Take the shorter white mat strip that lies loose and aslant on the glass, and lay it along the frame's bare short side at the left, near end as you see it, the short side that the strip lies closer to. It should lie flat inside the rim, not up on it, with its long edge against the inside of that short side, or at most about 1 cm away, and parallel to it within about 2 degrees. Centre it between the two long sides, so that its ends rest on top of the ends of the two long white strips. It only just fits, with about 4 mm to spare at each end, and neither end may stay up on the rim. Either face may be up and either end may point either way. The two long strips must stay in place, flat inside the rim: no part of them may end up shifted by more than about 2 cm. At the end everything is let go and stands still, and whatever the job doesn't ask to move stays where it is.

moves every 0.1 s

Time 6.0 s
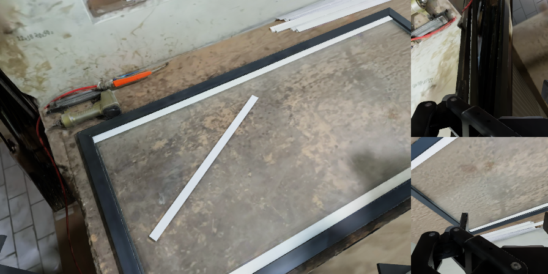C558 R644594341505588548400500509088e615552194 L333592369504588548400499510088e333549218

L508500503e500497502
L530501509500502501500e499490509
L563504517500504502500e499481519
L592509518499506502500e500473528
L612517510498508501500e503471532
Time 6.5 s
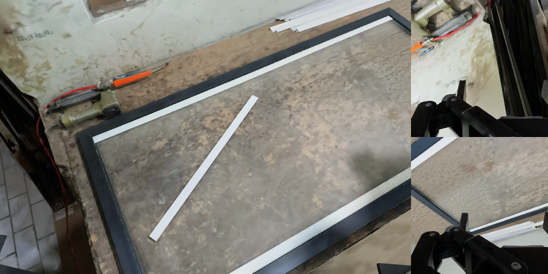C558 R644594341505588548400500509088e615552194 L362596373505588547402496518088e333543225

L621525495498509500500e506475532
L620531479498510499500e508479528
L607533467497509498500e508484523
L582529465497507498500e507489518
L548518476498504498500e505493511
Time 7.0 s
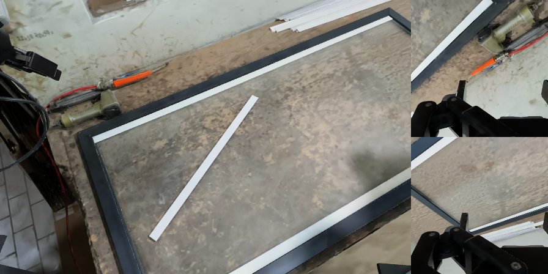C558 R644594341505588548400500509088e615552194 L415611359514590541406499533088e336534237

L517506491e502498503
hold
hold
hold
hold
L502500500500501500500e501499502
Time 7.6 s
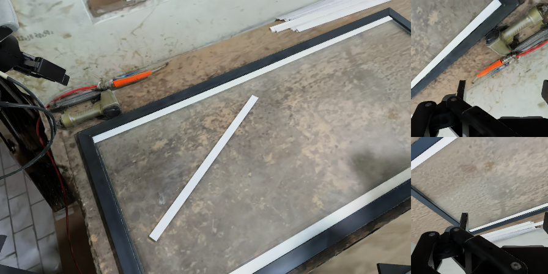C558 R644594341505588548400500509088e615552194 L417611358515590541406500534088e336533239

L508501500499502501500e502495509
L518502500497503501500e504490519
L528504500495504502500e507485530
L535505501495504502500e510483538
L541506500495505502500e512484544
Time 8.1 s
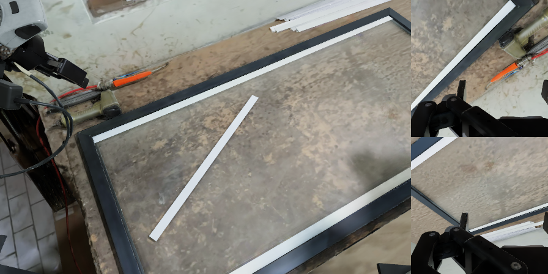C558 R644594341505588548400500509088e615552194 L429613357515593534409500541088e340528251

L547509500494506502500e516485550
L550513500493506503500e521488557
L554517501493506503500e526492561
L557522500493505503500e530498563
L557527500493505503500e534505564
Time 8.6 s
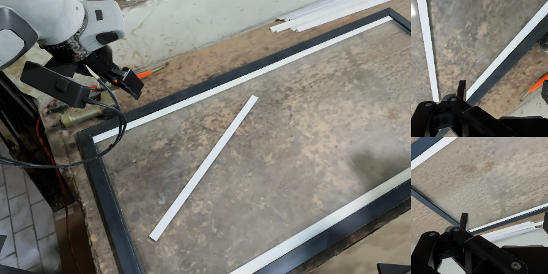C558 R644594341505588548400500509088e615552194 L453621356515596522413502550088e350524276

L557532500493505504500e538512563
L555537499493504504500e541519559
L552542499494503504500e542526555
L549546497494502503500e541532551
L545552495495501504500e542537544
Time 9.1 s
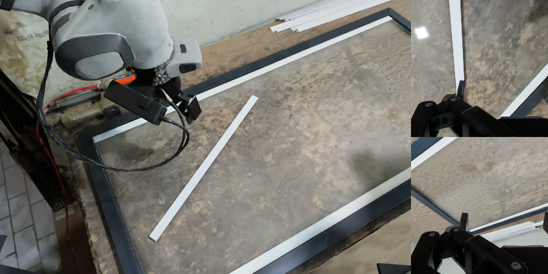C558 R644594341505588548400500509088e615552194 L480642354510599508417504556088e371534305

L541553494496501504500e541540537
L535553495497501504500e538541530
L529551494497500504500e533541524
L522548494498499504500e529539518
L518542495499499503500e524535513
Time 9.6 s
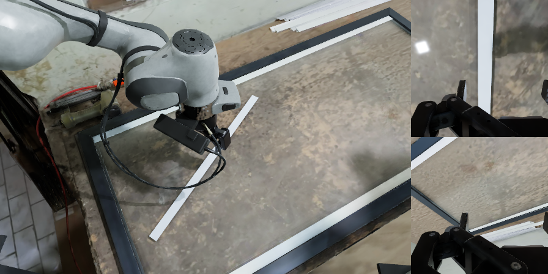C558 R644594341505588548400500509088e615552194 L496669349503600501417502556088e389555319

L513535495499500503500e519529509
L509527497e514522506
L505515499e508513503
L502505500e503505500
hold
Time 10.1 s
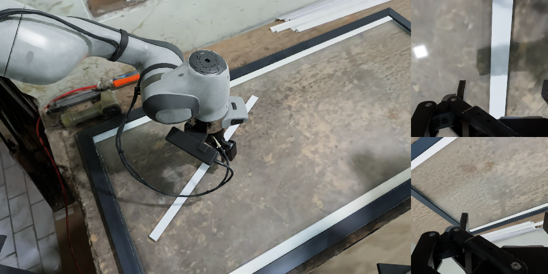C558 R644594341505588548400500509088e615552194 L500680347500600499417501556088e395564322

hold
L500502500
L500502500
hold
hold
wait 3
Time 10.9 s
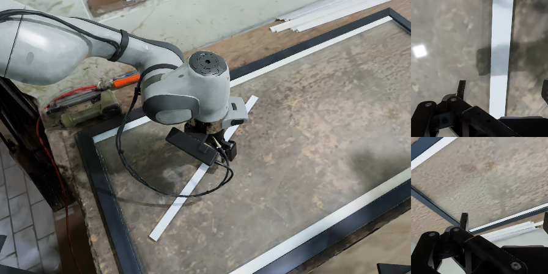C558 R644594341505588548400500509088e615552194 L500680347500600500417500556088e395564322

L501503501500500501460
L502506501500499501460
L501505500500500500460
L501504500500500500462
L501504500500500500472
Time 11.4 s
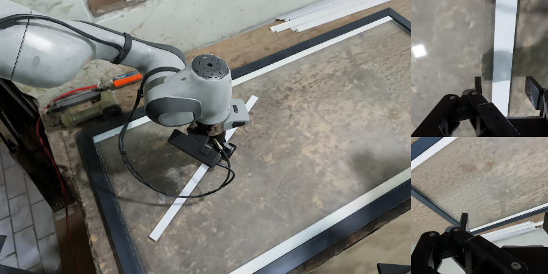C558 R644594341505588548400500509088e615552194 L501683347500600500417500556050e396565322

L500504500500500500482
L501503500500500500491
L500501500
L499502500
L499503500
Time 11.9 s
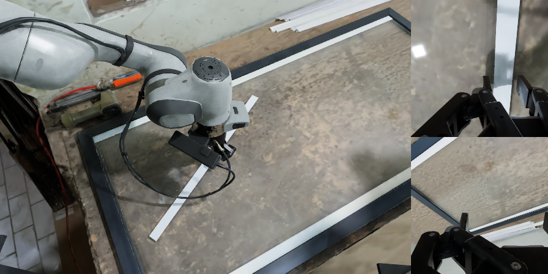C558 R644594341505588548400500509088e615552194 L501684347500600500417500556036e396566322

L500503500
L500503500
L500504500
L500500500
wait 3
L500501500500500500464
L500502500500500500464
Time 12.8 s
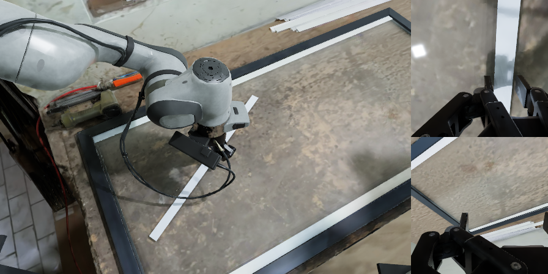C558 R644594341505588548400500509088e615552194 L502685347500600500417500556028e396566322

L499502500500500500467
L498502500500500500477
L498502500500500500478
L498502500500500500478
L498502500
L498502500
L498502500
L498502500
L498502500
L498502500
L498502500
L498502500
L498494500
L498485500
L490480494500496501490
L481481486499492503490
